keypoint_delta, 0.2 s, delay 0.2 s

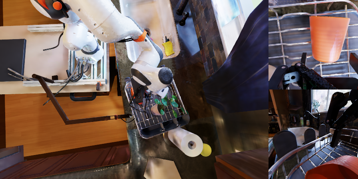R 53 853 111, -21 98 -5, -23 0 97, 80. Camera 965, -1 99 14, 100 1 0

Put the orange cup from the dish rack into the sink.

R492533500501501495499501504
